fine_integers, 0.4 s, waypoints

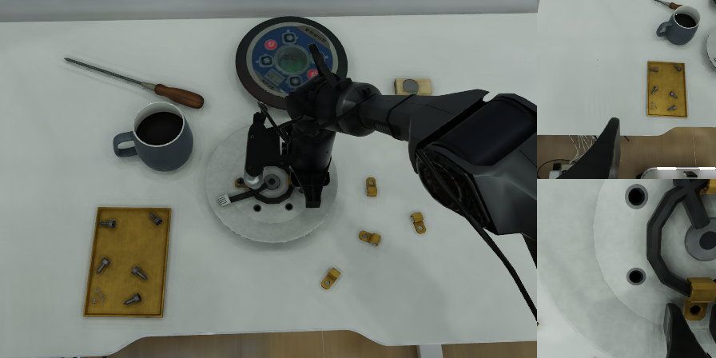R 368 -56 46, -1 -1 -100, 100 -1 -1, 25. L 112 305 380, 67 -3 -75, -1 -100 3, 100. Camera 8 34 863, 41 -4 -91, -5 -100 2
36826,-5616,4604,-22313,-22089,221,2550,11171,30478,38026,29065,37,11080,9980

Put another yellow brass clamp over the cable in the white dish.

36842,-6125,6333,-22682,-21741,34,2582,17120,29627,39651,29531,151,9352,9980
